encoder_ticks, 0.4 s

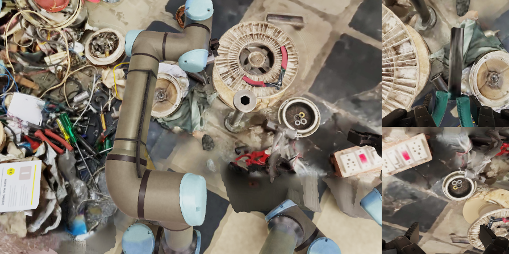R joints 45 -127 111 -95 -71 -40, 372 -361 412, 47 1 -88, 0 100 1, 87. L joints -93 -113 -71 273 90 -27, 643 139 267, -1 1 -100, -41 91 2, 55. Camera 155 101 1280, 23 5 -97, 7 -100 -4
2566,603,3306,971,1241,1596,87,990,767,1237,5155,3074,1743,55

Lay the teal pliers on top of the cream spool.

2566,603,3306,971,1241,1596,88,906,687,1315,5165,3069,1736,20
